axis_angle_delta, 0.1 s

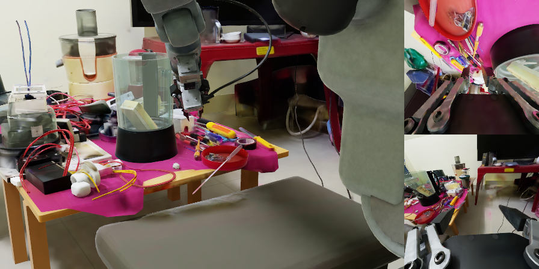R 418 -338 208, 93 24 -30, 25 -97 0, 101. L 573 54 99, 44 -36 -82, 43 89 -16, 26. Camera -410 625 398, 82 -50 -29, -52 -85 0

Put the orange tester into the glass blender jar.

left position: 0.4 0.0 -1.0; rotation: 0.23 -0.32 -0.92 2.7; gripper: 2.5
